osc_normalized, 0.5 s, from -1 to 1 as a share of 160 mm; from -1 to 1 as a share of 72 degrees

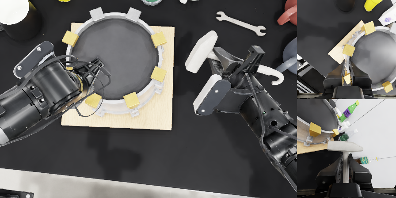R 336 -138 183, 79 44 -43, 58 -30 76, 16. L 265 130 135, 25 5 -97, 73 -67 16, 9. Camera 101 -26 800, 22 2 -97, 8 -100 0

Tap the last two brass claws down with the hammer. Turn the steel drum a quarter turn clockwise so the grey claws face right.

[0.012, -0.209, -0.203, 0.142, 0.332, -0.333, 1.00, 0.000, 0.000, 0.000, 0.000, 0.000, 0.000, 1.00]
